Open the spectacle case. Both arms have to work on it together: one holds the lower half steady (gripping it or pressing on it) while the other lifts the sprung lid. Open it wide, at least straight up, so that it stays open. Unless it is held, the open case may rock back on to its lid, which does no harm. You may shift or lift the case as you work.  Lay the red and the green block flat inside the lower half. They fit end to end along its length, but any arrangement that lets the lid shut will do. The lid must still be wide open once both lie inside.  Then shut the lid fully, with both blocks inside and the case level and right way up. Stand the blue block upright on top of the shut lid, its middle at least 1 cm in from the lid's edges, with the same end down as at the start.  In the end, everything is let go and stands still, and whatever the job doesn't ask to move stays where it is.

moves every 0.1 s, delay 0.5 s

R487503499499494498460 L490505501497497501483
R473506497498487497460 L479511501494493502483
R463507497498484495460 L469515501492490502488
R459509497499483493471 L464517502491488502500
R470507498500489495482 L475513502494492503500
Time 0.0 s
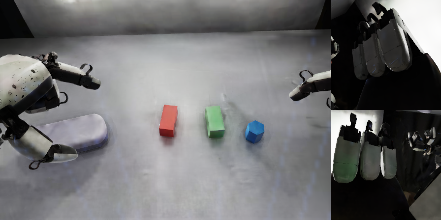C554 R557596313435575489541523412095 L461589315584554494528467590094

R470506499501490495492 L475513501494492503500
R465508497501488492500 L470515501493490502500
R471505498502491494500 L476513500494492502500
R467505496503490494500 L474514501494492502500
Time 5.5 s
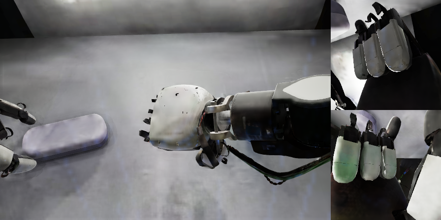C554 R502608309499600499592500462039 L428616319581554522475499597079

R460506480511491495500 L501503499499500500460
R460506481513491495500 L505503492499500500460
R460507483513492494500 L509503485499501500460
R462511486509494495500 L512502480
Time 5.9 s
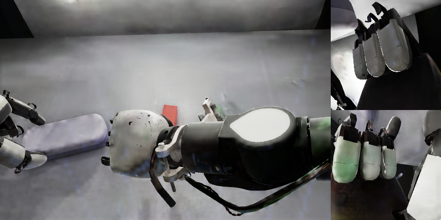C554 R489609306506598520596500473039 L432617321582553522475499597066

R463515488504497497500 L512502478
R470517493501499498500 L511502478
R475517497500501498500 L511502479
R483512503 L507502486
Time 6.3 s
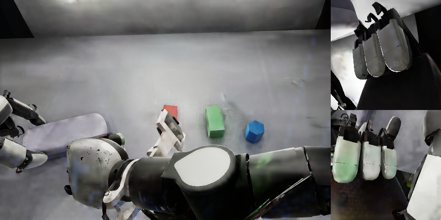C554 R477611302510591539599496484039 L433617320582552523474499597063

R489508507 L504502493
R493504510 L501503497
R495502512 L500503497
R497500507 L500500498492500498490
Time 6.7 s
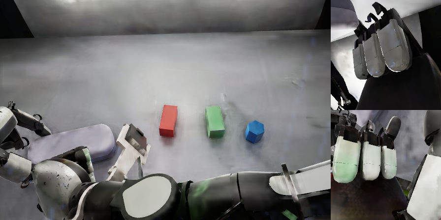C554 R465615301513588546599493486039 L437617313582552522475498597063

R498498504 L500498499485500497490
R498498503 L500497498480500496490
R499498503 L499496499480500496490
R499498502 L499497499480501496490
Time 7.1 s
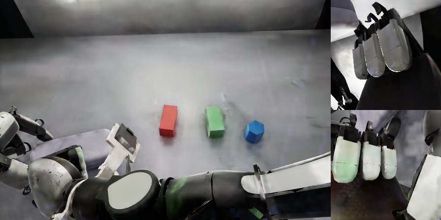C554 R462619303514588545599491486039 L438617311582552522475499597063

R499497502 L499497499480501496490
R499497502 L499498500479500497490
R499497502 L499498500479500497490
R499497502 L501498501480500494490
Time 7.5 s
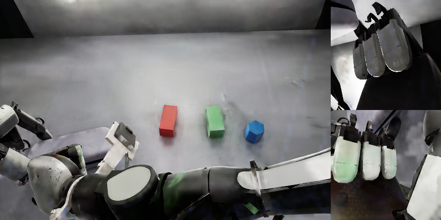C554 R462619304514589544599491486039 L437615312584552514474517595063

R499497502 L500498502480500494490
R494498500 L500499502482501495490
R489498497 L500501501485502496490
R487498496 L501502500487501497490
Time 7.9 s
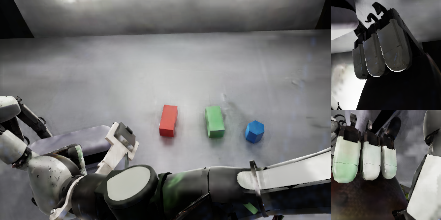C554 R461619304514589544599491486039 L437613313587549501476541588063

R490498497 L503502499491500498490
R490498497 L504503497495501499490
R490499497 L505503497
R489499497 L505503496
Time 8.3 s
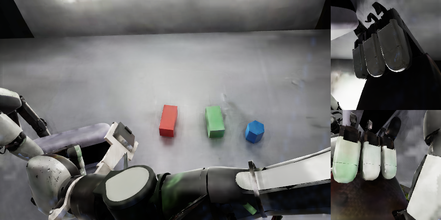C554 R461619304514589544599491486039 L436612315590542491479562576063

R489499497 L504503496
R489498498 L504503496
R491498498 L505503496
R494498498 L505503496
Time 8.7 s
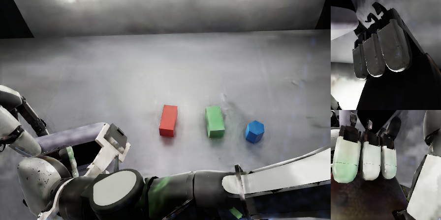C554 R458619303515588545599491485039 L435611315591539488480568570063

R496498499 L505503496
R497499499 L505503496
R498499499 L505503496
R498499500 L505503495
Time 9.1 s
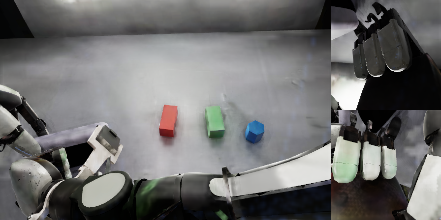C554 R455619303515588544599491485039 L435611315591540488480568570063

R498499500 L505503495
R498499500 L505503496
L505503496
R499499500 L505503496
R499499500 L505502497
L505502497
L505503496
L504503496
L504503496
L505502497
L505502497
L505503496
L504503496
L505502496
L505502497
L505503496
L505503496
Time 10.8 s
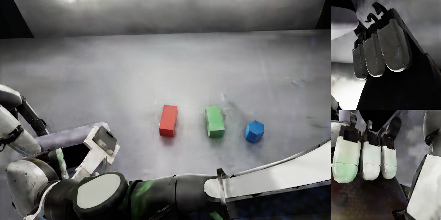C554 R454619302515588545599491485038 L435611315591540488480568570063

L505502496
L505502497
L505503497
L499501503499501499534
L494499510499501499534
L490498509507498501529
R501502499 L488497506515495504517
R502502498 L484495499517492507511
R502502498 L481494495517491508507
R509490497497496504500 L481493495517491510506
R517477495495491509500 L483493495515490510505
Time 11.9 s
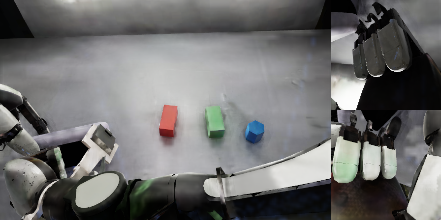C554 R454618303514588545599492486038 L435611317591539486482568571078

R529473501494491510500 L487493498513487509500
R539476511494494509500 L492492499511485506500
R537485514495497506500 L494495498509490505500
R538492520497498503519 L495495498508491504463
